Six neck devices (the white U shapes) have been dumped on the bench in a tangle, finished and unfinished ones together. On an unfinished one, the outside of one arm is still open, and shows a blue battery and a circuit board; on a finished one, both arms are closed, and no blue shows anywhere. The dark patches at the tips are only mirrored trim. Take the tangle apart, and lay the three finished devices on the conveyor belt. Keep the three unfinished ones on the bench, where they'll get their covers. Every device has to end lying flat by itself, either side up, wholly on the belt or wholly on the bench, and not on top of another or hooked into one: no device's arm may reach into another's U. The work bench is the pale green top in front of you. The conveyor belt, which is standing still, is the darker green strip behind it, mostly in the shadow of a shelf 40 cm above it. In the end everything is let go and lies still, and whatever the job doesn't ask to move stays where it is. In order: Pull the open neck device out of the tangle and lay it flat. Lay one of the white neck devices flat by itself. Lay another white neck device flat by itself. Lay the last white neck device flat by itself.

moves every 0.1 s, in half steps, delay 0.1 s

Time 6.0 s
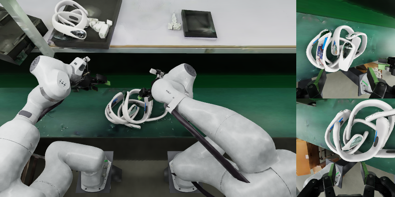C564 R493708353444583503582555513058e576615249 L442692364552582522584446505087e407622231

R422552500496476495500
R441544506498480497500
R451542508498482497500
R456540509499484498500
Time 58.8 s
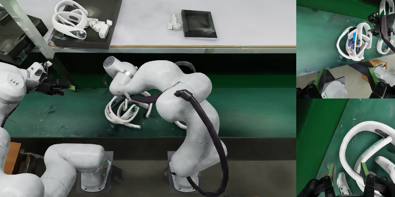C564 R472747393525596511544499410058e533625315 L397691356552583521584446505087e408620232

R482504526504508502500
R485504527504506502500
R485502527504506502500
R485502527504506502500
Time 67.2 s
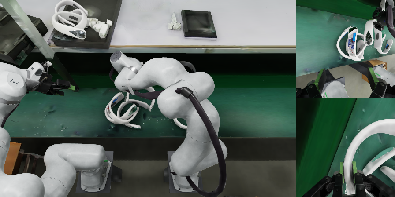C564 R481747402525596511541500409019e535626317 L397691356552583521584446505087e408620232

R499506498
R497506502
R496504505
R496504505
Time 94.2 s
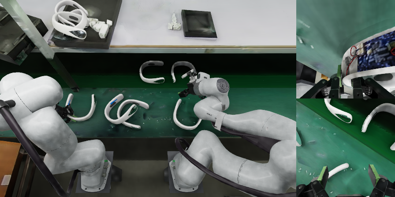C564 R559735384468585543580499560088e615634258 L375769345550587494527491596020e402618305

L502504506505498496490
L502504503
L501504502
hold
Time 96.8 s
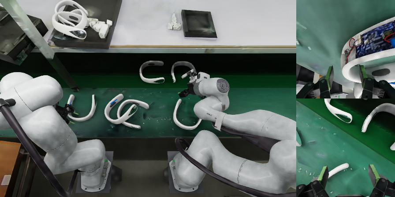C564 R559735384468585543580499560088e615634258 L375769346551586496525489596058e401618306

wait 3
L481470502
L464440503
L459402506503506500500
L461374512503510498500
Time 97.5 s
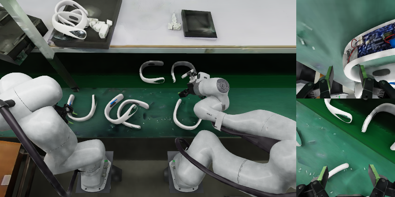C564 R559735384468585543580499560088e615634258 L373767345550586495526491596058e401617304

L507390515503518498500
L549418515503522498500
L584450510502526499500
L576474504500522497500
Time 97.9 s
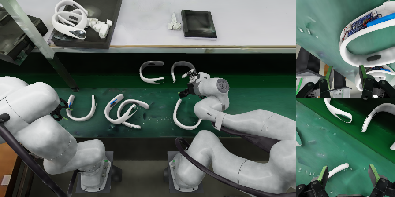C564 R559735384468585543580499560088e615634258 L372753348550586493533488594058e404613294

L582484502499524498500
L581486500500526500500
L590484501500528500500
L570484501501522502500
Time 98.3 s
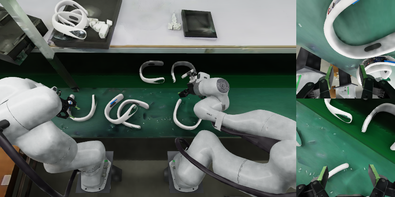C564 R559735384468585543580499560088e615634258 L385752349550586487544488589058e407612291

L572484502501522502500
L575486502502522503500
L585486502504526502500
L568488503502522503500
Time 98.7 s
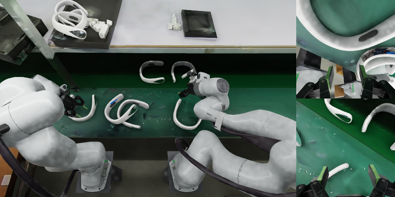C564 R559735384468585543580499560088e615634258 L396750350548586482553488584058e410611288

L571490503502522503500
L574492503502524503500
L580492501504526502500
L568492503504520502500
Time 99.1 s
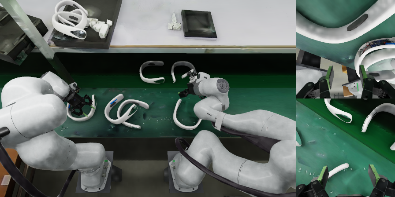C564 R559735384468585543580499560088e615634258 L408750350546586477563488577058e412610286

L560498502503518500500
L550500499503514500500
L546502500503514500500
L543504500503512500500
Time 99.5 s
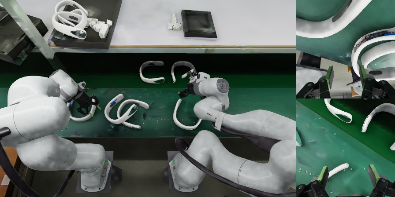C564 R559735384468585543580499560088e615634258 L416751350542586472570488570058e414610286

L538502500503510498500
L532502503503508498500
L529500505503506498500
L529502505503504498500
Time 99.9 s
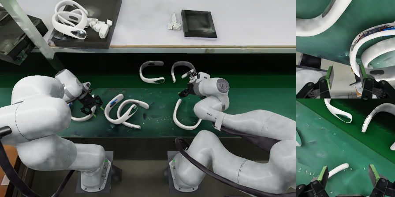C564 R559735384468585543580499560088e615634258 L421752350540587470574489566058e415610286

L529502505503504498500
L529502505502504496500
L524500504
L519500505
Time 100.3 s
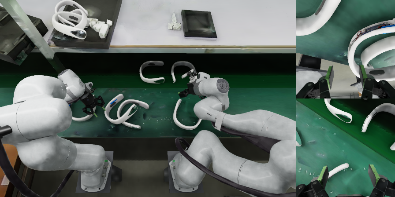C564 R559735384468585543580499560088e615634258 L423752350539587470576489564058e416610287

L515500506
L512500506
L512500506
L512500506
L509500505
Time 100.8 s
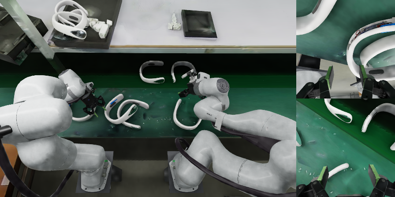C564 R559735384468585543580499560088e615634258 L424752350539587470576488564058e416610287

L505500504
hold
hold
hold
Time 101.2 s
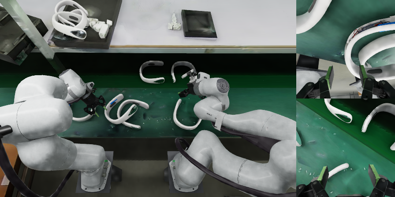C564 R559735384468585543580499560088e615634258 L425752350540587470576487564058e416610287

hold
L509528495500500497500
L519552488499500493500
L519554485498500494500
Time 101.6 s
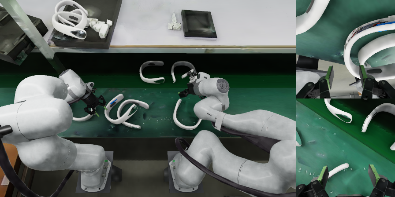C564 R559735384468585543580499560088e615634258 L426753350541586471576485564058e416610288

L521562481496502495500
L519558485496502495500
L519552488
L519546488
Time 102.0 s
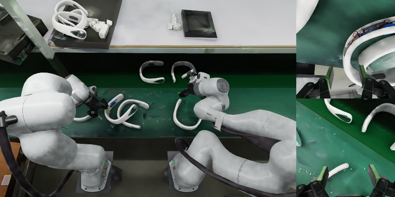C564 R559735384468585543580499560088e615634258 L429760348545585471575482564058e417611293

L514538489
L514532489
L513526490
L509520493
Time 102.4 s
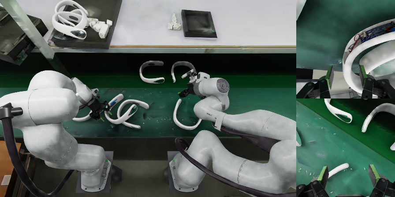C564 R559735384468585543580499560088e615634258 L432765347545584471575482564058e418613298

L509520493
L509520493
L508522491
L507520492
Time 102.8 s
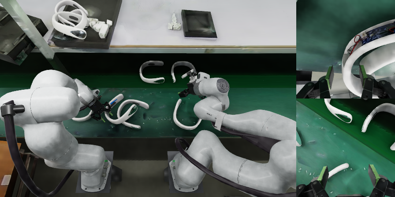C564 R559735384468585543580499560088e615634258 L433767346545584471575482564058e418613300

L504514492
L504510495
L502508496498500501460
L503506498498500501460
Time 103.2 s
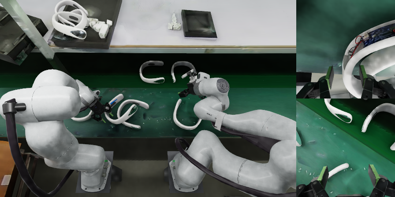C564 R559735384468585543580499560088e615634258 L433769346545584471575482564058e419614301

L502506496498502501460
L502506496498502501460
L500506497498500501477
L500506497498500501481
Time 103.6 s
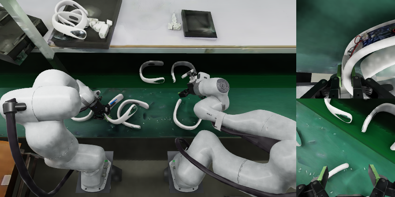C564 R559735384468585543580499560088e615634258 L433769346545584470575482564020e419614301

L500506497498500501481
L500506497498500501480
L500506497
L500506497
L500506497
L500506497
L500506497
L500506497
L500506497
L500506497
L500506497
L500506497
L500506497
L500506497
L502496496
L502488493496498501490
L502466493
L502446493
L502418493
L501392494
L499400498
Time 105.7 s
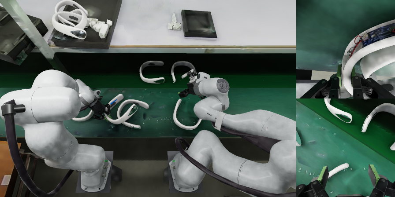C564 R559735384468585543580499560088e615634258 L434766345544584469575484564020e419613299

L496420498
L492444493
L492464486
L491472485
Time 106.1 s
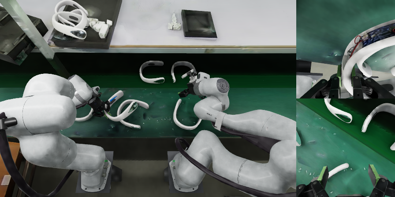C564 R559735384468585543580499560088e615634258 L435758346545584470575483564020e418611291

L491474489
L495478496
L496482501
L498490501
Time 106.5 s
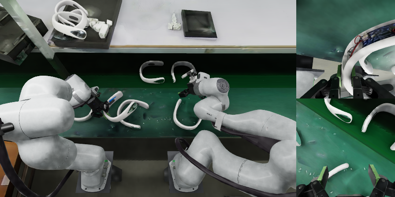C564 R559735384468585543580499560088e615634258 L434756345545584469575484564020e417610288

hold
hold
L500506500
L500506503
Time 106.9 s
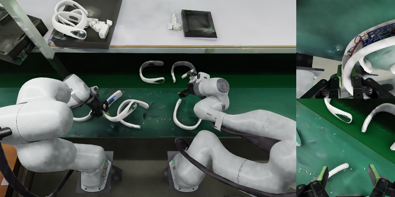C564 R559735384468585543580499560088e615634258 L434754344545584470574484565020e417610285

L500506503
L500506503
L500506503
L500506503
L500506503
L500506503
L500506503
L500506503
L498504504
L499504506
L498502507
L498500507
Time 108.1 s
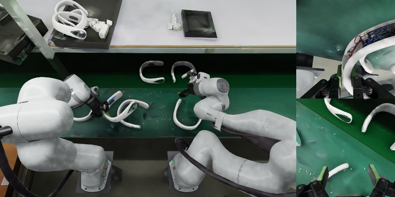C564 R559735384468585543580499560088e615634258 L434755344545584469575484565020e417610286

L499500506
hold
hold
hold
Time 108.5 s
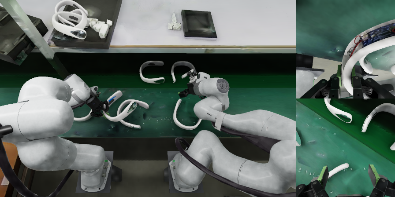C564 R559735384468585543580499560088e615634258 L434755345545584469575484565020e417610287

hold
L473486498501492502490
L448470498501486504490
L446468496501486504490
L434458493502478506490
L430450489502474506490
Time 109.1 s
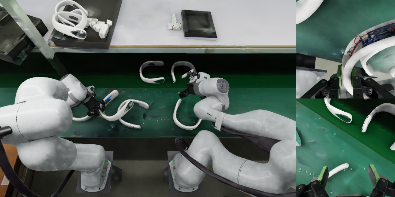C564 R559735384468585543580499560088e615634258 L427755346544585471572486568020e416610286

L422444485503470508490
L417444481503468508490
L417448478503466508490
L419452477503466508490
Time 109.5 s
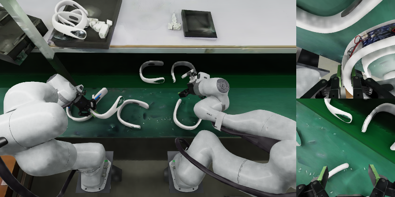C564 R560735384468585543580499560088e615634258 L413750346543588478563488577020e414609280

L450462478502474506490
L450468478502476506490
L446470479502474506490
L431470480503470508490
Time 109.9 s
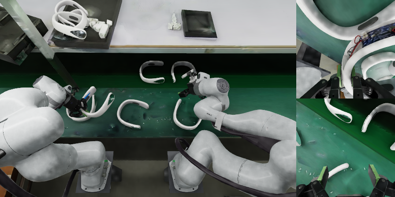C564 R560735384468585543580499560088e615634258 L401747345542590485552490585020e413609274

L448474482502476506490
L440474488505474506490
L434476493505474509490
L421476496505470509490
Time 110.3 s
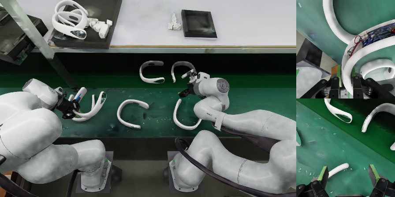C564 R560735384468585543580499560088e615634258 L391746343541591490541491591020e413609271

L441478496503476508490
L436482496503476508490
L429486497502474509490
L418490498503470510490
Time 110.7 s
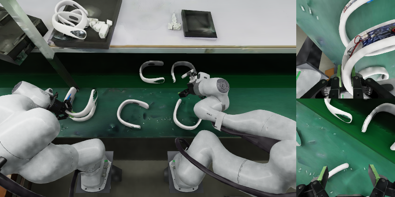C564 R560735384468585543580499560088e615634258 L380744343538592497530491595020e412609270

L435492498502476509490
L430500499501476507490
L424508501499474508490
L410512502497470510490
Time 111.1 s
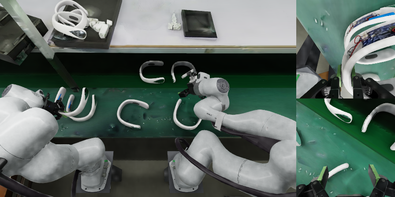C564 R560735384468585543580499560088e615634258 L369743343534594503519490598020e412609270

L430512501498476507490
L428514505498474507490
L425518511501472507490
L414520514501468507490
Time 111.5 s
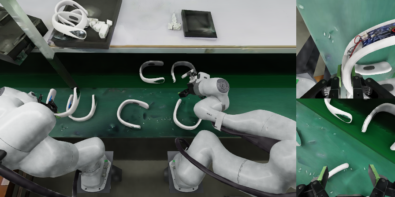C564 R560735384468585543580499560088e615634258 L358745342529596507508491599020e409609274

L436516512501474504490
L433522514501474504490
L429528520502470506490
L416532522503466508490
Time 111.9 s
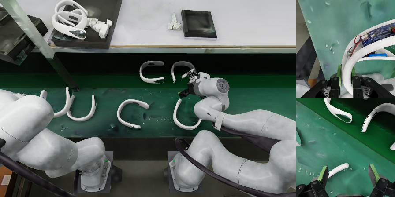C564 R560735384468585543580499560088e615634258 L347748343524597510496490599020e406610280

L435526518502474506490
L434532519501478504490
L433538524501480504490
L425544528502480503490
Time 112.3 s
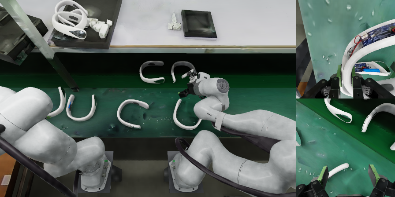C564 R560735384468585543580499560088e615634258 L337753345519597514484489598020e402613289

L425554531502488503490
L429558530501494502490
L441556531
L458540525
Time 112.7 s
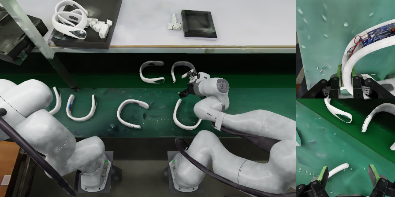C564 R560735384468585543580499560088e615634258 L328760348517597515477489597020e396617299

L470532523
L477526523
L480522520
L482518519
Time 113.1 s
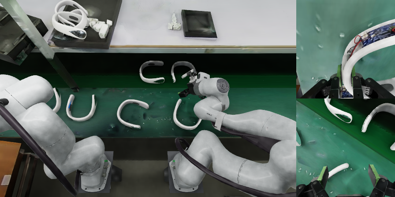C564 R560735384468585543580499560088e615634258 L324766350517598514477490597020e392622307

L484514515
L487514513
L489512511
L490514510
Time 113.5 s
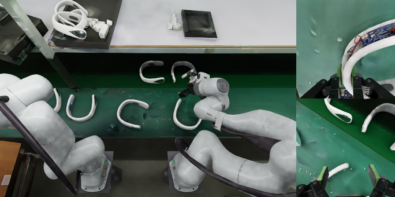C564 R560735384468585543580499560088e615634258 L323769352518597514477490597020e390624310

L490514510
L490508510
L492504509
L492498509
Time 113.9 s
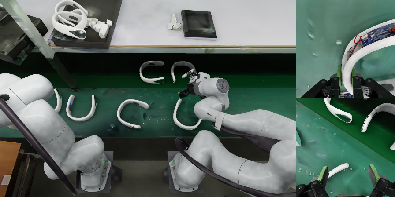C564 R560735384468585543580499560088e615634258 L323772352518597514477490597020e389625311

L492494509
L493492508
L493494508
L495494506
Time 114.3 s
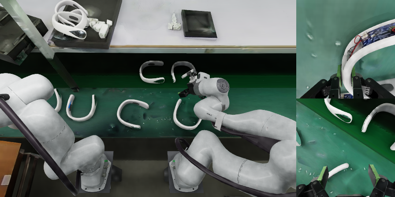C564 R560735384468585543580499560088e615634258 L322772352517597514477490597020e389626312

L498496504
L498496501
hold
hold
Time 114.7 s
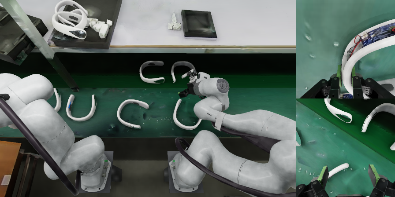C564 R560735384468585543580499560088e615634258 L321772353517597516477488597020e389626312

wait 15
L503498500500500500538
L503498500500500500538
L503498500500500500538
L504500499500500500527
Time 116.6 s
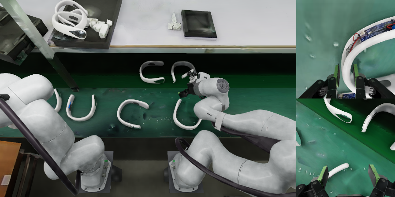C564 R560735384468585543580499560088e615634258 L321771353516597516477488597038e389626311

L505504496499500498514
L506506495
L506506495
L505506496
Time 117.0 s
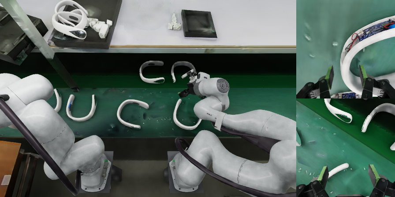C564 R560735384468585543580499560088e615634258 L321771353516597516477487597058e389625311

L503506498
L502504499
hold
hold
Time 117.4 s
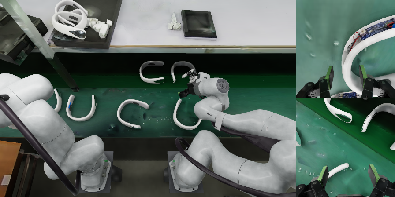C564 R560735384468585543580499560088e615634258 L322771353517597516477488597058e389625311

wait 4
L494470495
L487438490
L502406486497504500500
L519380485499508498500
L555398490499510496500
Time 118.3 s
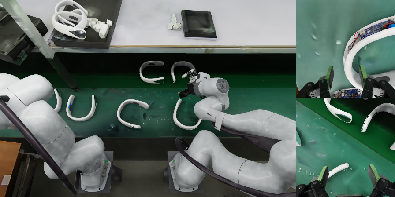C564 R560735384468585543580499560088e615634258 L321766351518597514479490597058e391623308

L585426492498514494500
L607458490497516492500
L584478490495512494500
L584486490495512494500
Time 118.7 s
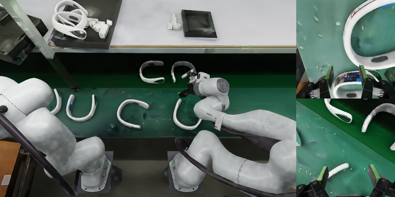C564 R560735384468585543580499560088e615634258 L330756351522597512487491599058e397617300

L584486490495512494500
L593484493495516494500
L572482495496510498500
L576480497496512498500
